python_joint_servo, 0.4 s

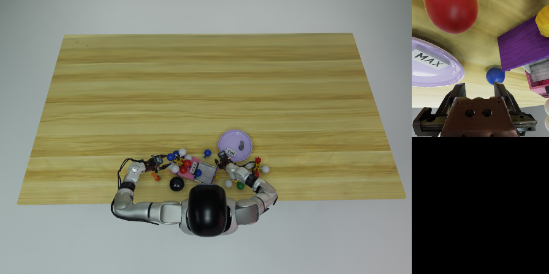R joints -28 -42 58 -4 65 25 -22, 295 -58 66, 60 37 -71, -49 87 4, 39. L joints -11 83 -41 9 -50 -19 -49, 252 202 173, 40 -73 -56, 90 42 10, 36. Camera -25 -7 1230, 36 2 -93, 1 -100 -2
right.servo_j([-0.485, -0.725, 1.021, -0.065, 1.127, 0.432, -0.390])
right.gripper.move(0.039)
left.servo_j([-0.192, 1.457, -0.714, 0.160, -0.874, -0.339, -0.863])
left.gripper.move(0.036)

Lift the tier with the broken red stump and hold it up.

right.servo_j([-0.095, -1.058, 0.790, -0.341, 1.323, 0.193, -0.582])
left.gripper.move(0.037)
